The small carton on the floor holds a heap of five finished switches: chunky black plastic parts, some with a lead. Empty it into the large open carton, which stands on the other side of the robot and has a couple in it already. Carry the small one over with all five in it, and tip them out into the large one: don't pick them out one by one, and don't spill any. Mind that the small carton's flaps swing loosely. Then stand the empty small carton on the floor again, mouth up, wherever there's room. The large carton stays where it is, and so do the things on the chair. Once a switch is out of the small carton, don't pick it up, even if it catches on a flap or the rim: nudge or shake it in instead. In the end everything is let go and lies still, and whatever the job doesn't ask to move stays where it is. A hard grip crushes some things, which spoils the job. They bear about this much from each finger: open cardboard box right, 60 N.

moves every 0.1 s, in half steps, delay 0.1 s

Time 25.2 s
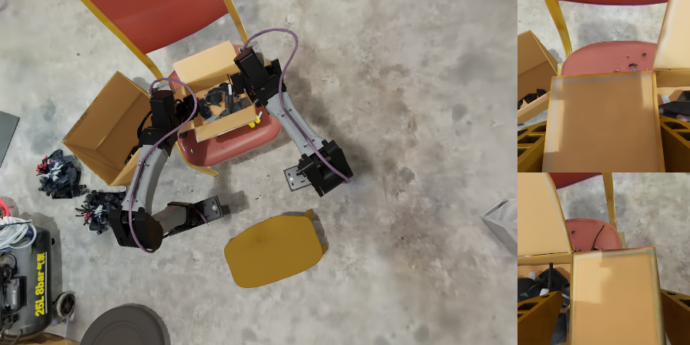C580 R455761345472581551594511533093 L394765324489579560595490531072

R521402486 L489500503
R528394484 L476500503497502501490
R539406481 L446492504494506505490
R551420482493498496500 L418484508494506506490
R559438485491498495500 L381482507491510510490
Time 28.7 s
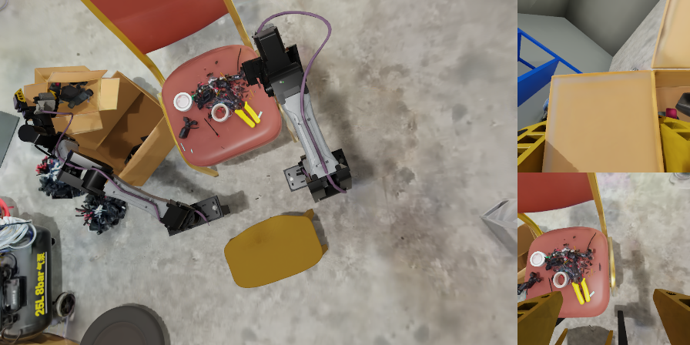C580 R470732343472582550593511534093 L262760342471491595554581524072

L594420466503498591490
L595452471500492588490
L596476475497488585490
L594486479496484582490
L596482486495482584490
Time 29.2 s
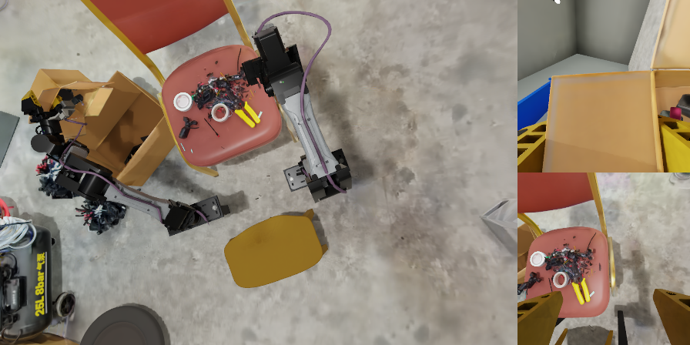C580 R470732343472582550593511534093 L278751336480481596517596523072

L596468488496480587490
L592458486498478587490
L586450485500474588490
L579450487500472588490
L569456488501472580490
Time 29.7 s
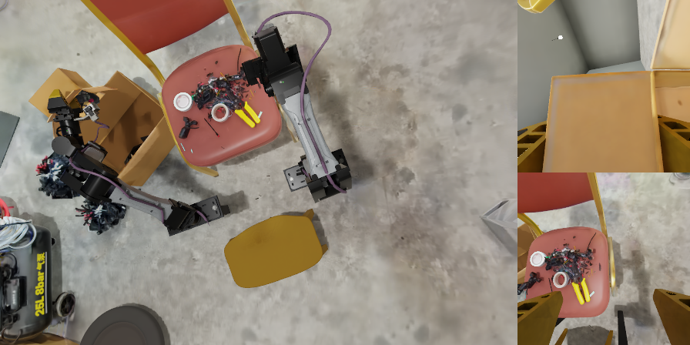C580 R470732343472582550593511534093 L301748335488478597470594518072

L558468489501472571490
L537486488500472554490
L518502489497474537490
L501516490496478520490
L492520491495482509490
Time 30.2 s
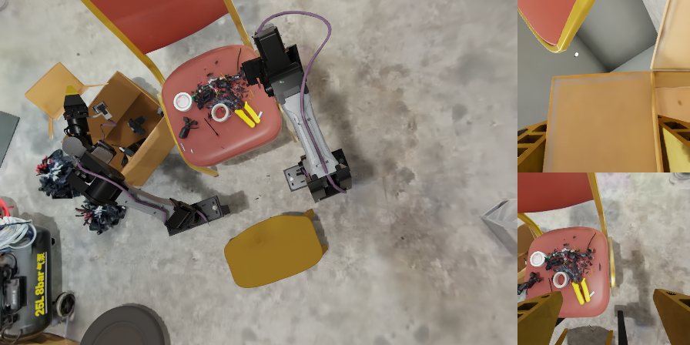C580 R470732343472582550593511534093 L313740334491471595436575517072

L488522492497484503490
L487522494496484501490
L487522494496486499490
L487524494496486499490
L489522495497488497490
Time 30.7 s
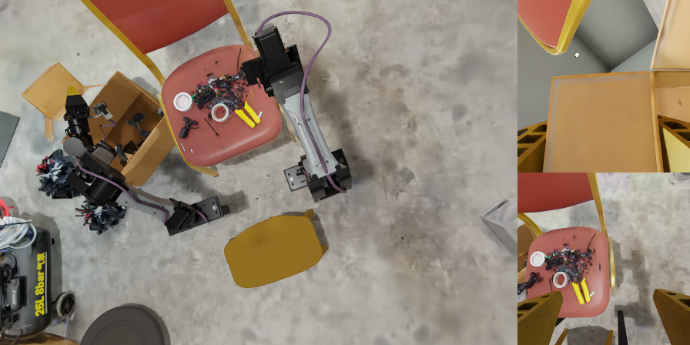C580 R470732343472582550593511534093 L313740334489471595433572515072

L492514498497492497490
L496508501
L497504501
hold
hold
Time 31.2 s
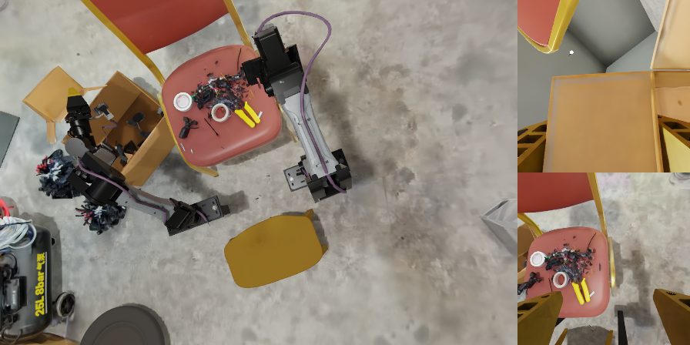C580 R470732343472582550593511534093 L311742333484472595433573510072

hold
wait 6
L495504503500502494490
L487508502502504488490
L461516503503508471490
L436524503503512455490
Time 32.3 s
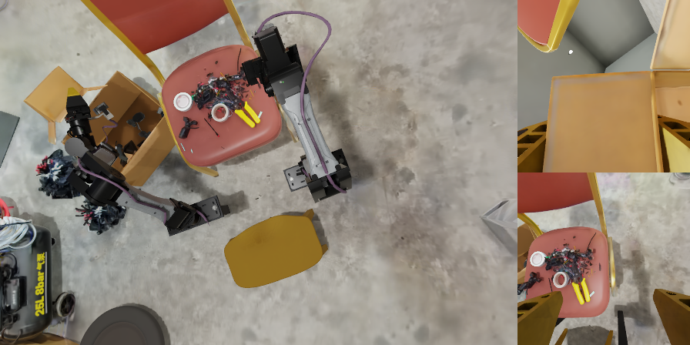C580 R470732343472582551593511534093 L311742333484473595435575511072

L408534507505516437490
L386554503503518421490
L377558506502520411490
L378554510504522405490
L379546519507522404490
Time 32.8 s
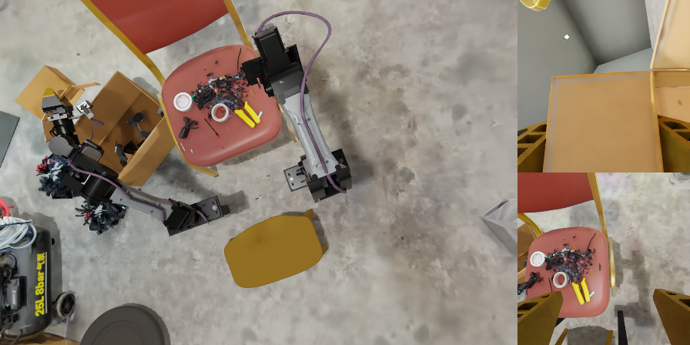C580 R470732343472582551593511534093 L297742334483472594460589520072

L379542526507520402490
L374538507504516399490
L370536487503512394490
L369532435498504397490
L369530395495496400490
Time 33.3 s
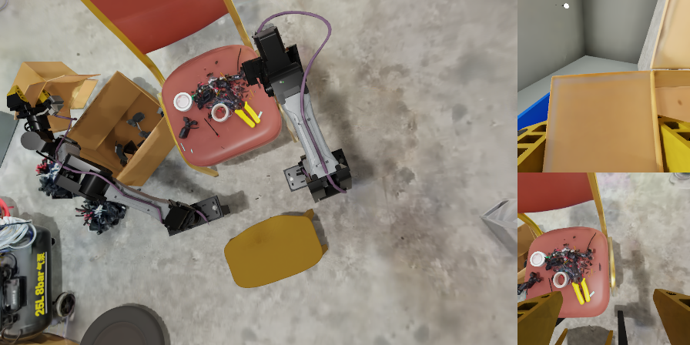C580 R470732343472582551593511534093 L273739336479475594514595528072

L384544360493490408490
L403540345492486418490
L430526340493486433490
L453516339494486446490
L467528341494484452490
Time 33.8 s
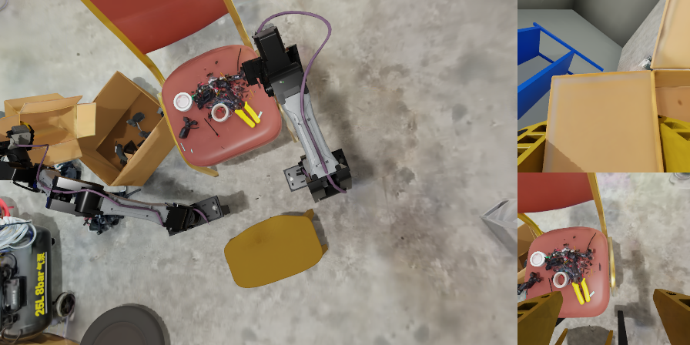C580 R470732343472582551593511534093 L251745309460492591550581529072

L476546340493484454490
L482568340493482456490
L487578339491480460490
L494582341492478464490
L502580346493478469490
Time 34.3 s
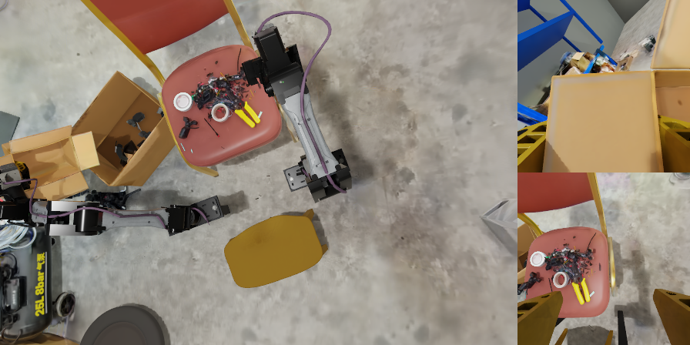C580 R470732343472582551593511534093 L244752271444509582563568536072

L510584350492478470490
L514586354492478472490
L523594358492478472490
L526602360494476473490
L535616366495476469490
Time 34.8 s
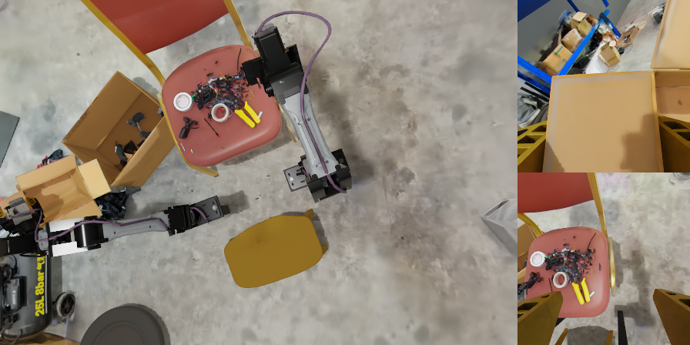C580 R470732343472582551593511534093 L244766243433522570566561544072

L540628370494474467490
L550648384495474463490
L560670395498474460490
L575692412502476453490
L584704425505478449490
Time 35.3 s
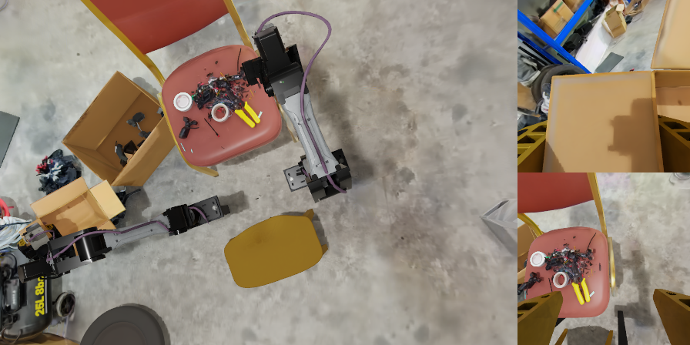C580 R470732343472582551593511534093 L252785215424538553565554554072

L596706446508480446490
L602700460510480447490
L608698481514480448490
L613696493516482446490
L616694504518482449490
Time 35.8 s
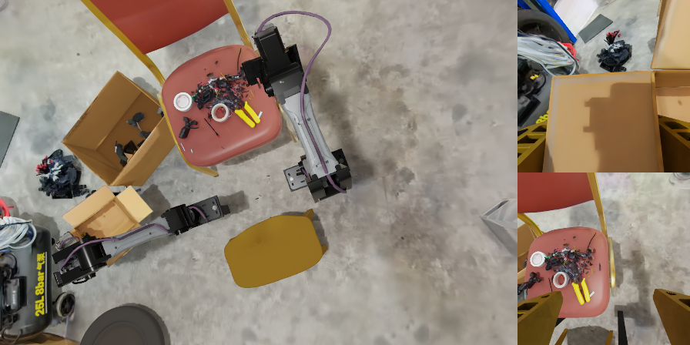C580 R470732343472582551593511534093 L269817204431558543569535564072

L617690509520482450490
L616686517519480451490
L616684523521480452490
L615686529522482455490
L611686532522482455490
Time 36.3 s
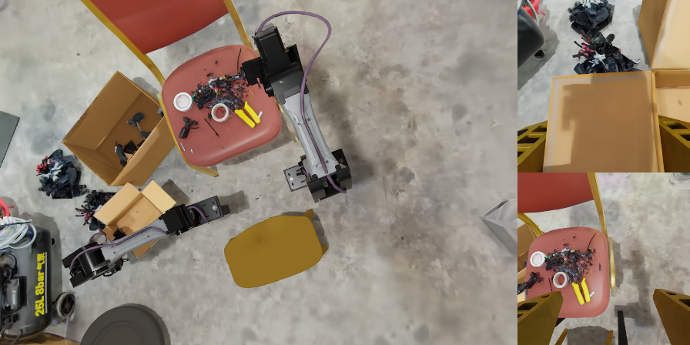C580 R470732343472582551593511534093 L287849205444572540568513572072

L596682529521484460490
L580674527518484468490
L559654520515488478490
L547640519514490481490
L541618517513492485490
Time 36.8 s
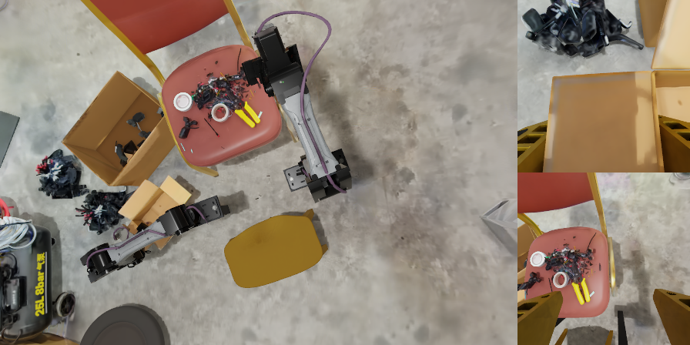C580 R470732343472582551593511534093 L299880208454579540564498577072

L538602518514494488490
L544578522515494486490
L549564525515496486490
L552548529517496484490
L554540529517496484490
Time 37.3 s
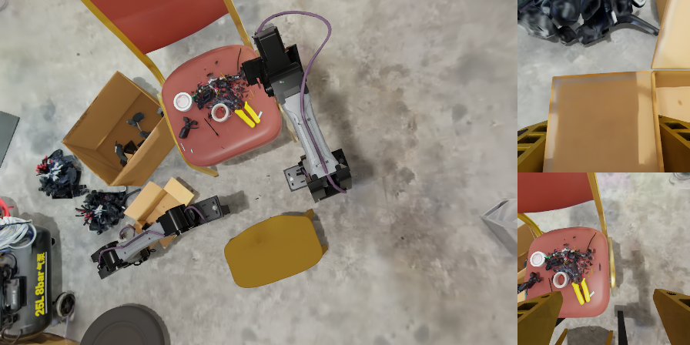C580 R470732343472582551593511534093 L297892207452579539563500577072

L553538531517496484490
L553538531515496486490
L553536531515496486490
L553536531515496486490
L549534530515498486490
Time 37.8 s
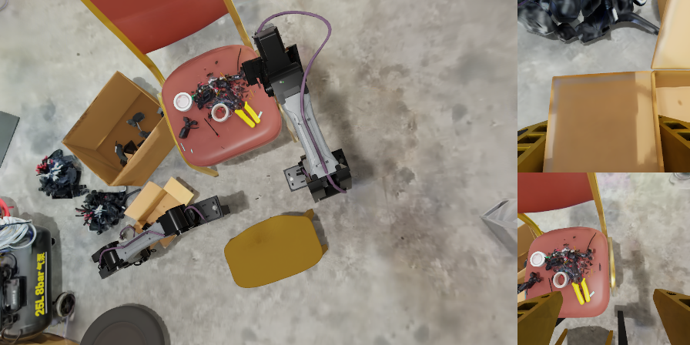C580 R470732343472582551593511534093 L297892207453579539563499578072

L540524525512500489490
L524512516506502494490
L510504507
L503498503
hold
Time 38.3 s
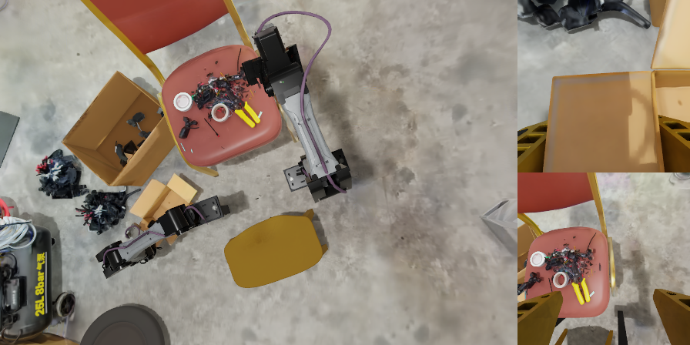C580 R470732343472582551593511534093 L303897210456579543561491579072

hold
hold
hold
L496498499
L493496496
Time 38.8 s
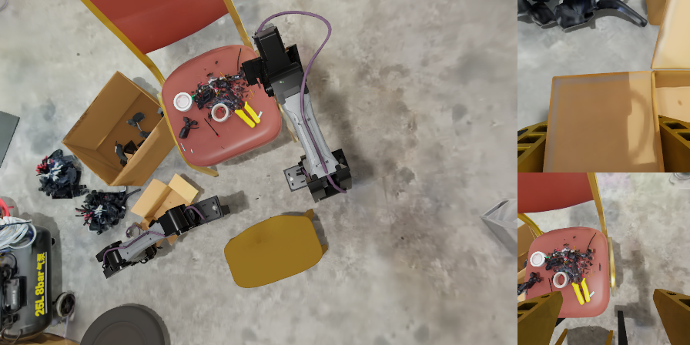C580 R470732343472582551593511534093 L304897211457579544562490578072

L493498496
L493498496499498502524
L493496496499498502524
L493496496499500502516
L493498496
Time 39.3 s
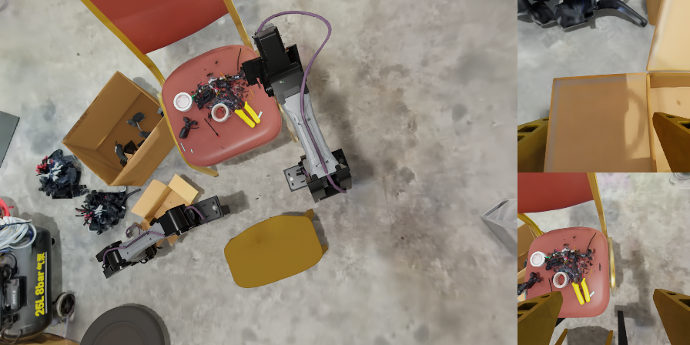C580 R470732343472582551593511534093 L304897211457579544561490578093

L493498496
L493496496
L489492495
L483488493
L479468487
L474448482
L480422477
L485404474
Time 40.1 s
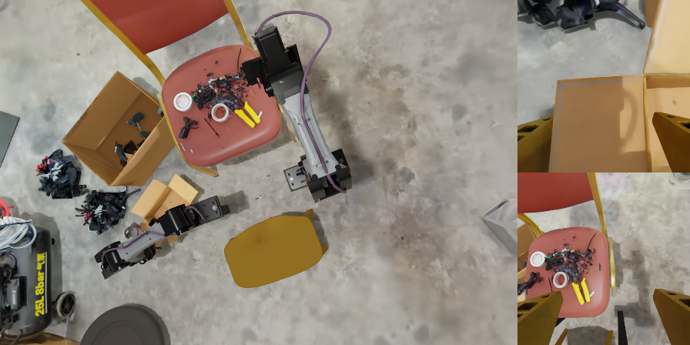C580 R470732343472582551593511534093 L304894210459579545561488578093

L498400474496500505500
L510406476
L512430483
L508450488
L502470492
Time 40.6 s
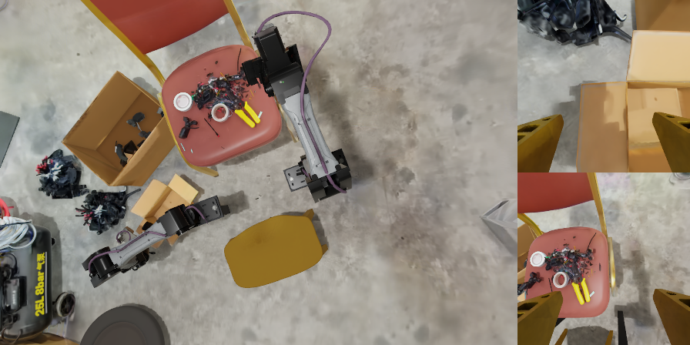C580 R470732343472582551593511534093 L305878207458580544560489579093

L500482494
L496486492
L492486491
L492486491
L492486491
L492486491
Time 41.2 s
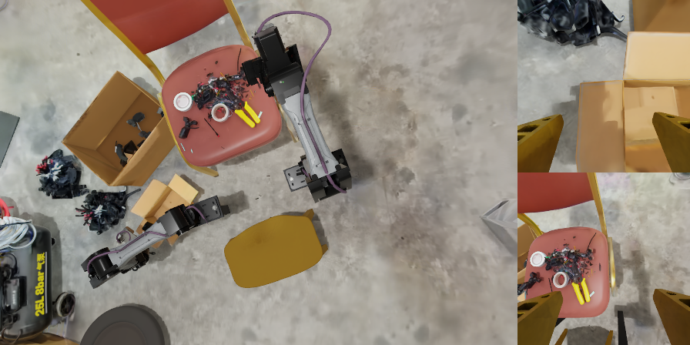C580 R470732343472582551593511534093 L306876207458580544561489579093

L494490494
L496494499
hold
L503500505
L501500504
L501500503
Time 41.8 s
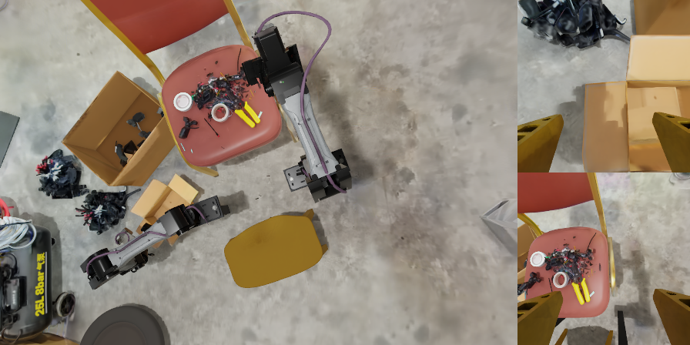C580 R470732343472582551593511534093 L305875206457579543561491579093

hold
hold
hold
hold
hold
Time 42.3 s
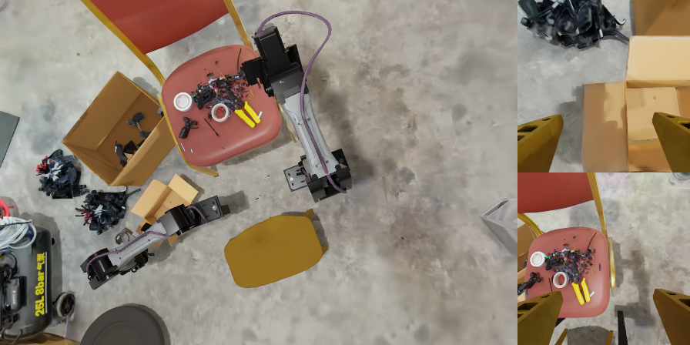C580 R470732343472582551593511534093 L305874206457579543561490578093

hold
hold
hold
hold
hold
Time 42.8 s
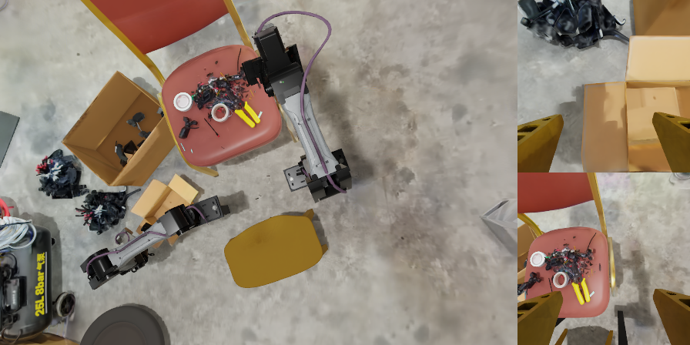C580 R470732343472582551593511534093 L305874206457579543561490578093

hold
hold
hold
hold
hold
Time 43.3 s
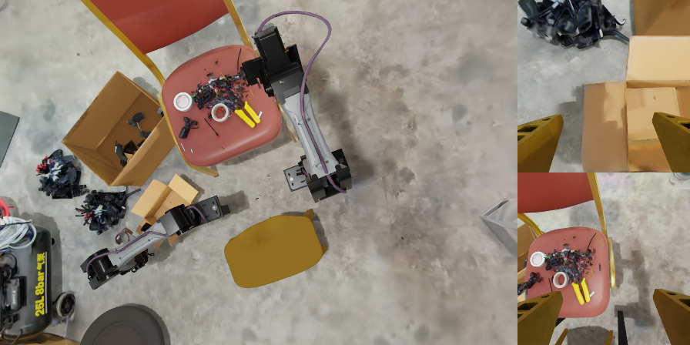C580 R470732343472582551593511534093 L305874206457579543561490578093

done
